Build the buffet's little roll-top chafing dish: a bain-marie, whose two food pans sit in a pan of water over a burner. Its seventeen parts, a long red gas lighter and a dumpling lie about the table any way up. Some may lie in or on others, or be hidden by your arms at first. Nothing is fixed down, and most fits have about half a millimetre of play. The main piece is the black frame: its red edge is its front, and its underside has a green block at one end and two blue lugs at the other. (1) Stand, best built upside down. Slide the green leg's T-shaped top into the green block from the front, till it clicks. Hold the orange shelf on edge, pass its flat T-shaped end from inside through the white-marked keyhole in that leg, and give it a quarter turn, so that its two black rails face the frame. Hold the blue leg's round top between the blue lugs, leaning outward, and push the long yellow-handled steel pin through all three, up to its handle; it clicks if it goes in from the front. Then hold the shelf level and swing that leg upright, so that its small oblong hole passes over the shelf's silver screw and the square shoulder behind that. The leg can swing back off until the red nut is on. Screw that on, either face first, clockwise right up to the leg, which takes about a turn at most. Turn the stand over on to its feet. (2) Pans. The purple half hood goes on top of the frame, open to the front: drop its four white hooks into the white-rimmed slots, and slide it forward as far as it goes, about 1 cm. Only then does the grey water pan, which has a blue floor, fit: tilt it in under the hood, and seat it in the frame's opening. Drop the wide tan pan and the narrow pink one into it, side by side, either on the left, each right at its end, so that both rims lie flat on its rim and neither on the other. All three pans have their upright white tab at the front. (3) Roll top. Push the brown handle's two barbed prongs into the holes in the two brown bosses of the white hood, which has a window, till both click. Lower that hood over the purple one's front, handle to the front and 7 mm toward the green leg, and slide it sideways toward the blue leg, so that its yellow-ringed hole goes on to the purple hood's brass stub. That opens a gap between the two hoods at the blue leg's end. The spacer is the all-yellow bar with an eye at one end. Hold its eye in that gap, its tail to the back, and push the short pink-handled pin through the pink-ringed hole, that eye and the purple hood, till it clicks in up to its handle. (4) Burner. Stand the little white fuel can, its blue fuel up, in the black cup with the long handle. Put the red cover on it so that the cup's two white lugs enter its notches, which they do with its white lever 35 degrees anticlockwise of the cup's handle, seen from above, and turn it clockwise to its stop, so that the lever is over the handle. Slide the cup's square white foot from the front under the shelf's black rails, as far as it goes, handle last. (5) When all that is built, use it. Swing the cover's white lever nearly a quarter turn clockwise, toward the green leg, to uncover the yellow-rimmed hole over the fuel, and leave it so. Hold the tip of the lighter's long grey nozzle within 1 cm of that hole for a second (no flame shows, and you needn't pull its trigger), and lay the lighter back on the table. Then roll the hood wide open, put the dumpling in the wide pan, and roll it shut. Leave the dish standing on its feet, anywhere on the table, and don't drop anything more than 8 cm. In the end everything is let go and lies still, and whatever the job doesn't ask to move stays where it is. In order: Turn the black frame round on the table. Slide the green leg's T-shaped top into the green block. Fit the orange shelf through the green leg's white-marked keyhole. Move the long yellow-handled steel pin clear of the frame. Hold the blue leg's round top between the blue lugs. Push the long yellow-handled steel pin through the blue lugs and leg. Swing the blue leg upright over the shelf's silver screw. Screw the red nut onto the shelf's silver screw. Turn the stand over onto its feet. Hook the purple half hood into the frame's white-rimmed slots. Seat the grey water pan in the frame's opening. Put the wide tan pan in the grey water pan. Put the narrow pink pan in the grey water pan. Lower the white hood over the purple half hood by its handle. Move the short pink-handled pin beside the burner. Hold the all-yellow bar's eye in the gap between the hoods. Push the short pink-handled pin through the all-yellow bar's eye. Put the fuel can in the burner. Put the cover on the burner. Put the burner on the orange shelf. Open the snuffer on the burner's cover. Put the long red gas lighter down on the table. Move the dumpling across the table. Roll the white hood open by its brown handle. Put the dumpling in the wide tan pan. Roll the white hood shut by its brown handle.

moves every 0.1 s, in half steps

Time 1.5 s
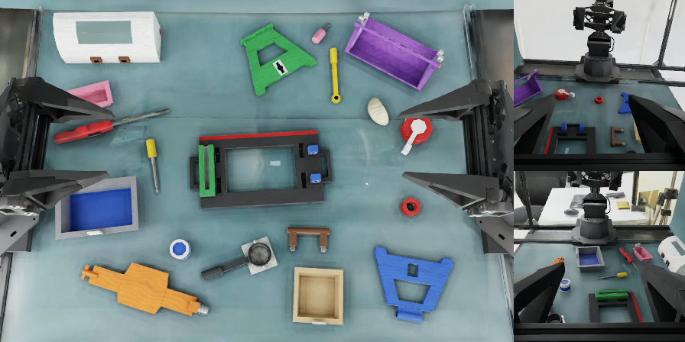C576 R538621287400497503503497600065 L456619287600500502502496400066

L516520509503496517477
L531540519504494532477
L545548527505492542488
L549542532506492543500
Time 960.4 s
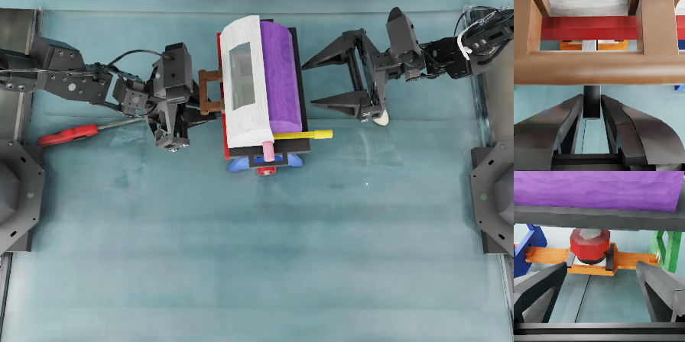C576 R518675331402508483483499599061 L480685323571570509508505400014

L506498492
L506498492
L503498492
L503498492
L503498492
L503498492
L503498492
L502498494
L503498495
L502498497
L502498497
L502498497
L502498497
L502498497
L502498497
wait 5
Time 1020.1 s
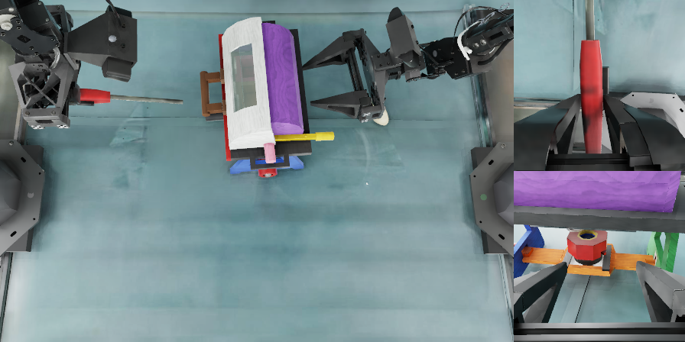C576 R518675331402508483483499599061 L433648314493600503503503400018

L467488428497500493490
L492496421497502493490
L510504419496502495490
L524510417498504496490
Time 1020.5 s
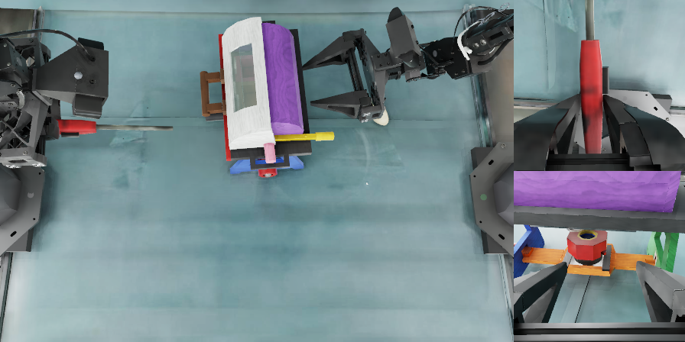C576 R518675331402508483483499599061 L431646300500600503503503400018

L520510443
L527520451500502497490
L540530450500498497490
L551536438499502494490
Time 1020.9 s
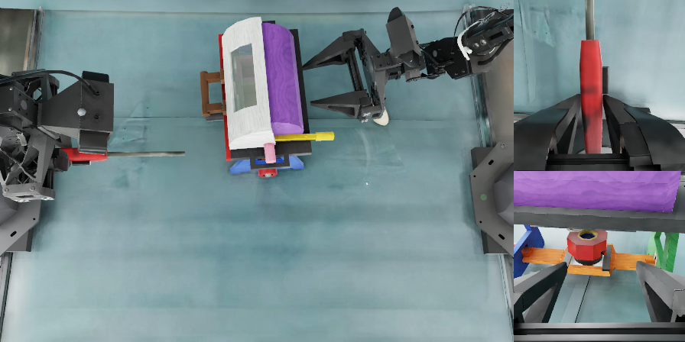C576 R518675331402508483483499599061 L436647291506600502503502400018

L539530454
L539538461500502500490
L546548462501498498490
L555558453501500496490
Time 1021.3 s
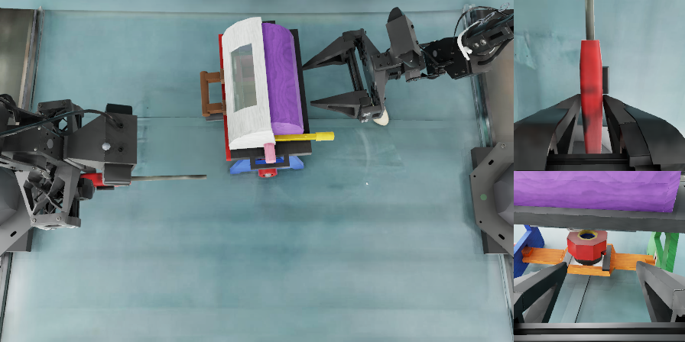C576 R518675331402508483483499599061 L443652283510599502503502400018

L540546464
L539552471501502498490
L544562472501500498490
L551570470502500497490
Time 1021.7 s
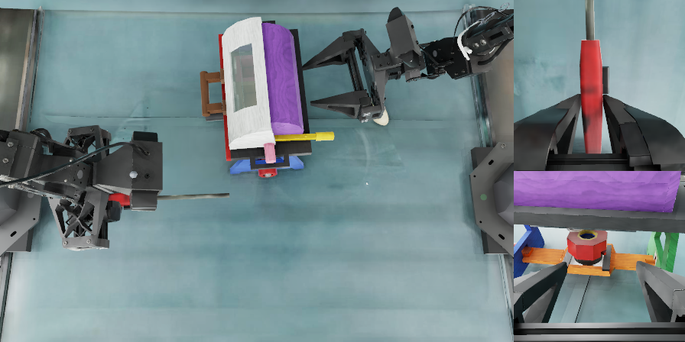C576 R518675331402508483483499599061 L451660278515599502503502400018

L536554476
L534558480502500497490
L538570480502500497490
L545580478503502495490
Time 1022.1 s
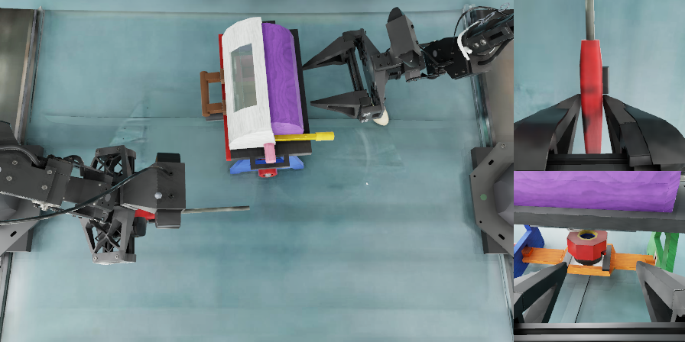C576 R518675331402508483483499599061 L458669275520598503503502400018

L531560483
L524560487501502498490
L522564489
L521564490501500498490
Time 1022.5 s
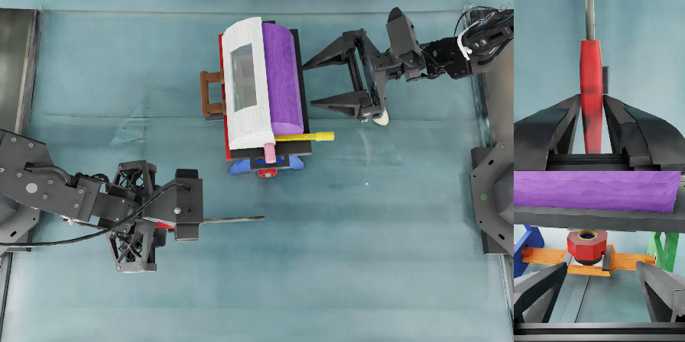C576 R518675331402508483483499599061 L463677273523597503503502400018

L516558491
L510546492
L503542495
L498540496
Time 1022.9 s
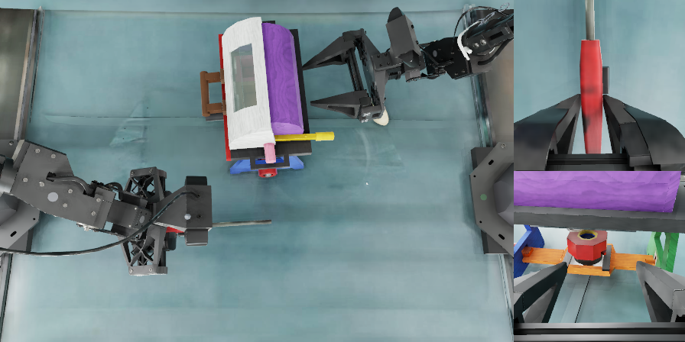C576 R518675331402508483483499599061 L466683272525597503502502400018

L497536498
L497534498
L497532498
L494534498
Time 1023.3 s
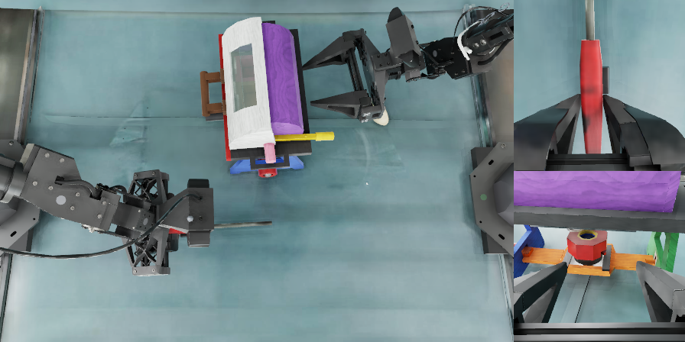C576 R518675331402508483483499599061 L466686272525597503502502400018

L495532497
L494528498
L494522498
L494518498
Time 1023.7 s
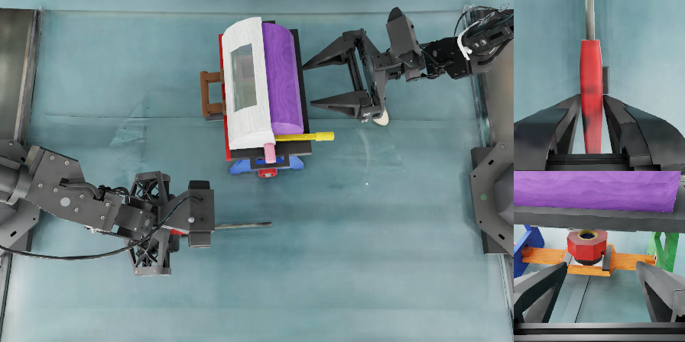C576 R518675331402508483483499599061 L466688272525597503502502400018

L492516497
L494516498
L497510498
L497510498
L497510498
L497508498
L497508498
L497508498
L497508498
L497508498
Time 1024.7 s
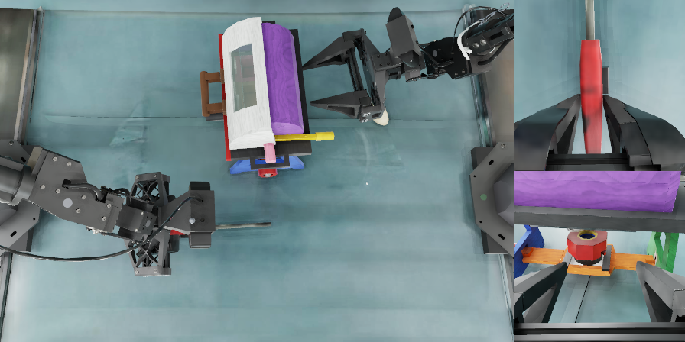C576 R518675331402508483483499599061 L466689272524597503503503400019

L497508498
L500504497
hold
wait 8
L501506498500500497490
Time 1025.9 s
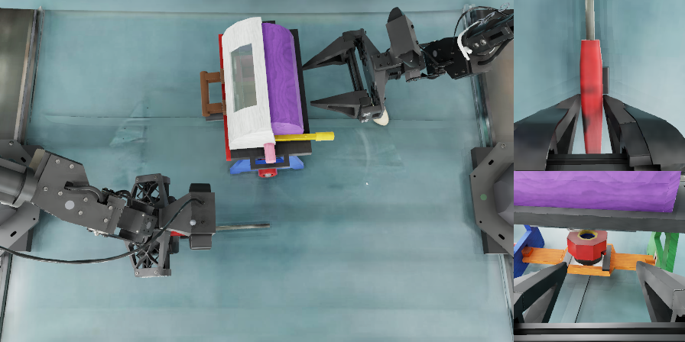C576 R518675331402508483483499599061 L465690272523597503502503400019

L500512500
L497514500
L494516501
L496518499
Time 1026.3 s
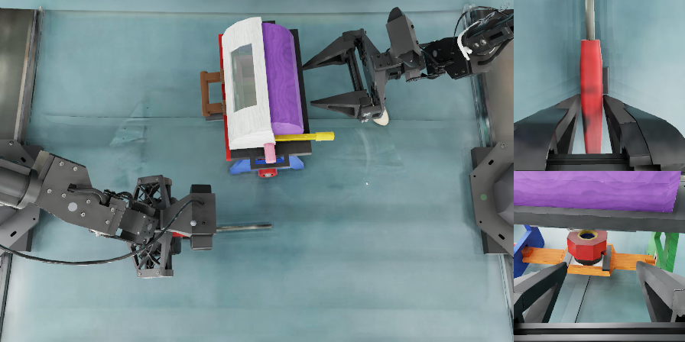C576 R518675331402508483483499599061 L466692271524597503503503400019

L494516501
L494510501
L493506503
L494504501
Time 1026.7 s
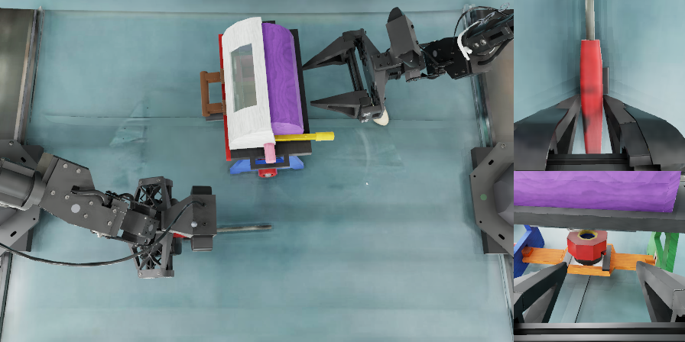C576 R518675331402508483483499599061 L466693271524597503503503400019

L494504501
L494502501
L496502502
L494502501
L496502502
L494502501
L494502501
L494502501
L494502501
L495502504
L496502502
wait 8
L500500500500500500519
L500500500500500500519
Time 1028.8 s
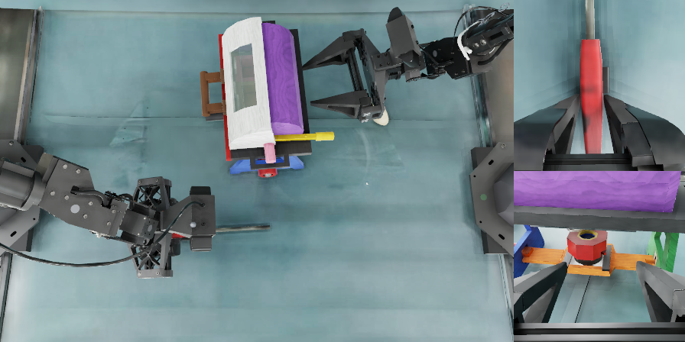C576 R518675331402508483483499599061 L465693271524597503503503400027

L500500500500500500515
hold
hold
hold
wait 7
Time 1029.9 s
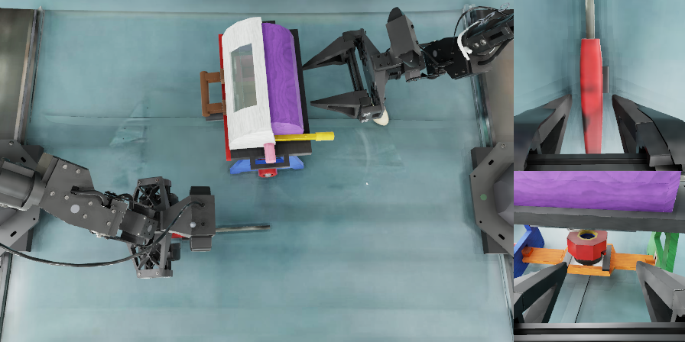C576 R518675331402508483483499599061 L465693271524597503503503400036

R526504484493508495484 L496486499
R551510470484516491484 L493472500
R560508466484518489491 L493462500
R549504478488528489500 L490452498
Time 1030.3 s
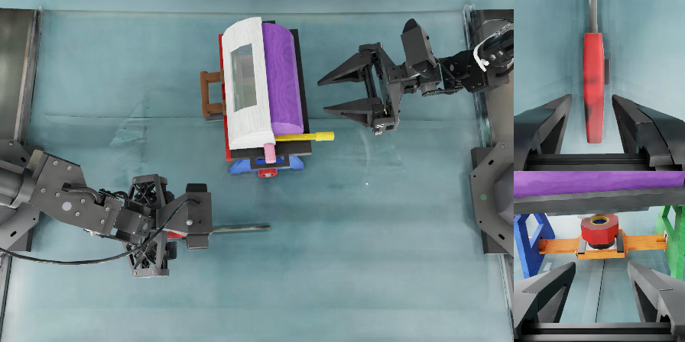C576 R524677327401511489489507599046 L464691272523597504503503400036

R534502487491536491500 L490444498
R525504488495540489500 L492460497
R521506483496540488500 L500478497
R523506482499540487500 L504490498
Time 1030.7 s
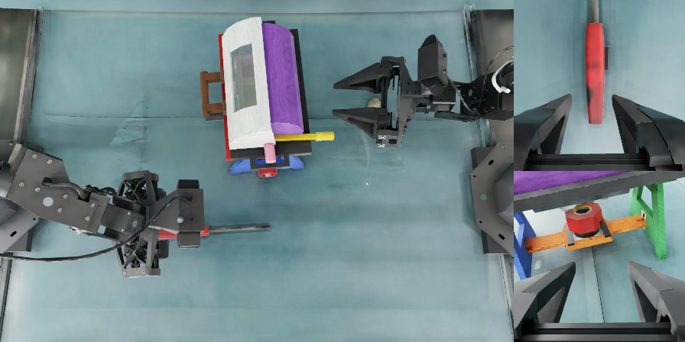C576 R530678326403518516518511598046 L462685272523597504504503400036

R526506484500542486500 L507492497
R529508483500542486500 L507492497
R531510483501542484500 L507492497
R534512482501542484500 L507492497
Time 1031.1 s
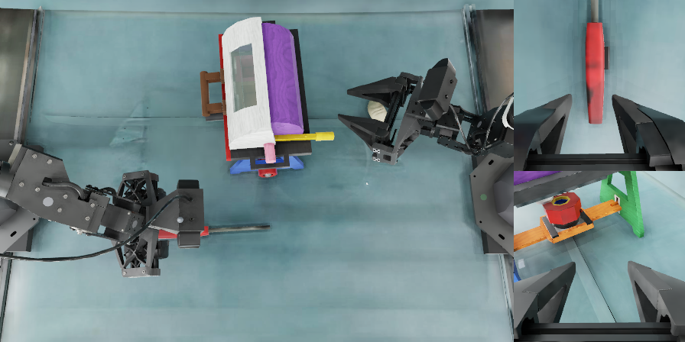C576 R534678324412525540543507590046 L462685272523597504503503400036

R537512482500542486500 L507492497
R539512483496544488500 L507492497
R538512485494544488500 L507492497
R536512486489542492500 L507492497
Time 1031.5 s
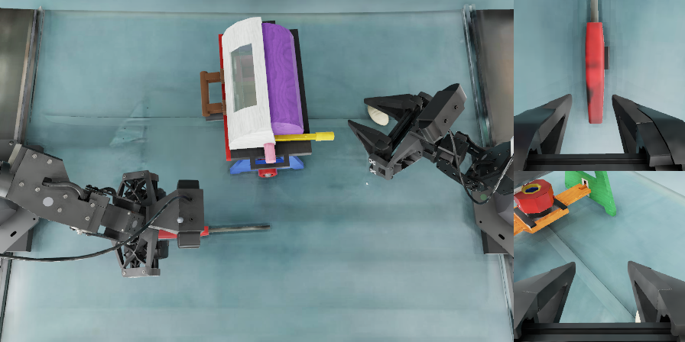C576 R540680322426531559563504577046 L462685272522597504503503400036

R532512489486542495500 L507492497
R524508490483542500500 L507492497
R520508489482540502500 L507492497
R519508487479538502500 L507494497
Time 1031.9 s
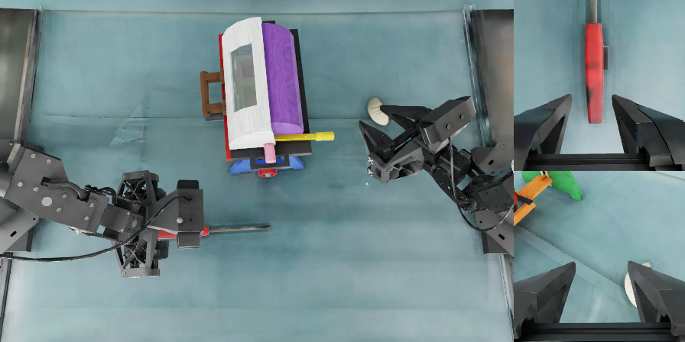C576 R547682321446539575583510555046 L462684272523597504503503400036

R519510487479536502500 L506496499
R521516490487522498500 L503496500
R519520494495510494500 L503496500
R517520497498502489500 L503496500
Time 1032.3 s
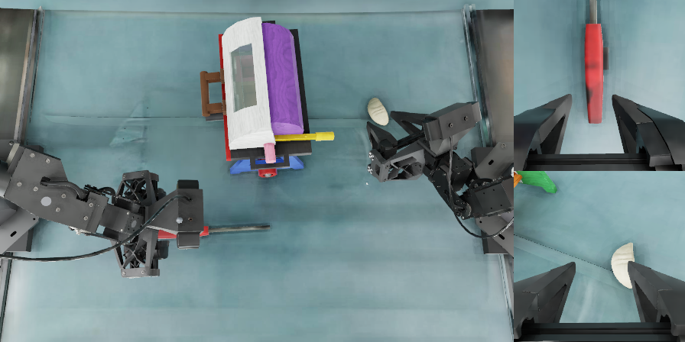C576 R551684321457545579590513542046 L462684272523597503503503400036

R515520496501500488500
R515518496501498488500
R515518496501498488500
R517518497502498490500
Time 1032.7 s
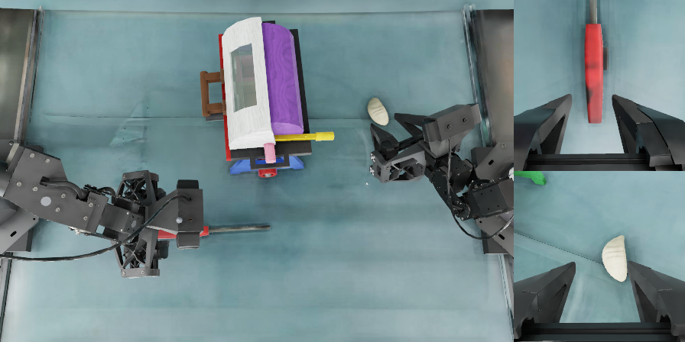C576 R553686321460547579591510540046 L462684272523597503503503400036

R517518497502498490500
R514516498502498490500
R511512498501498491500
R507508497502498494500
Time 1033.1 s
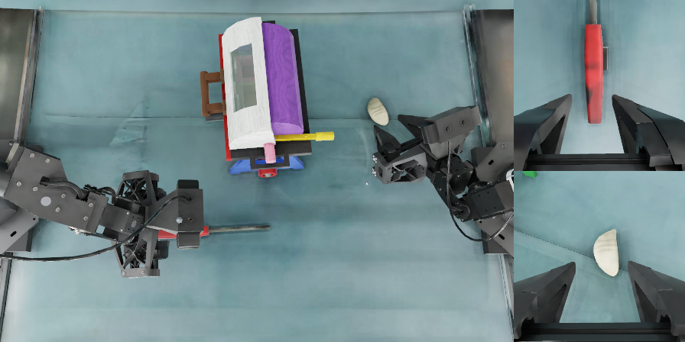C576 R555688321463548580592507539046 L462684271523597503503503400036

R504506498501496496500
R502506497501496496500
R502506497
R504506498
R501506498
R501506498501496496500
R502506497501496496500
R502506497
R503504500
R503504500
R503504500
R498516513503496495500
R491524523505494493500
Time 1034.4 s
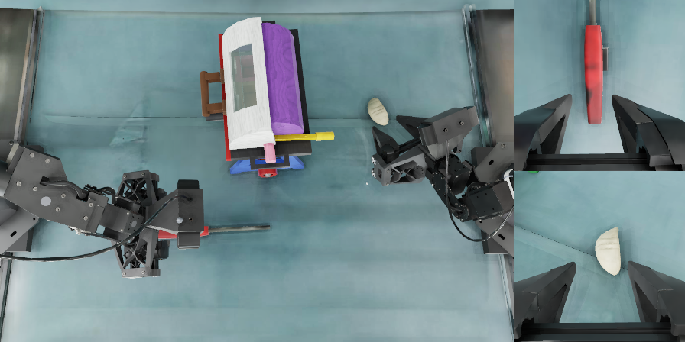C576 R555689321461548579591505542046 L462684271524597503503503400036

R495524528505496493500
R493520527503498495500
R490516522
R487514518
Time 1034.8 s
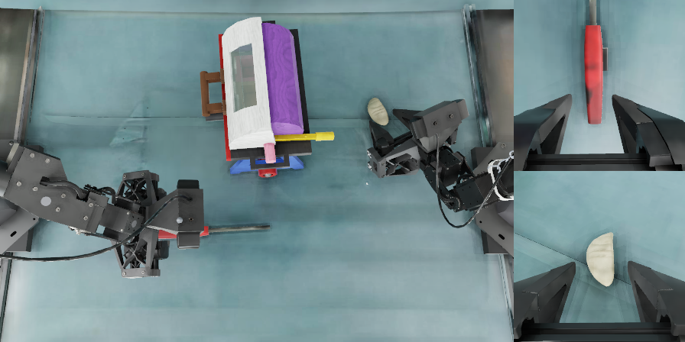C576 R554693326462548579590501543046 L462684271524597503503503400036

R488510514
R489508512
R490508515
R489508516
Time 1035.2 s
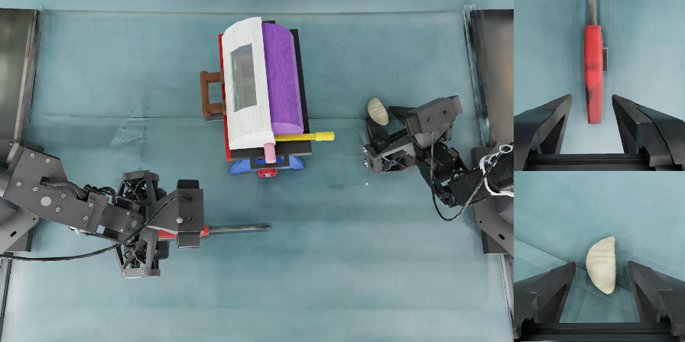C576 R553694328462548579590501543046 L462684271524597503503503400036

R490508515
R491506509
R494502505
R493500503
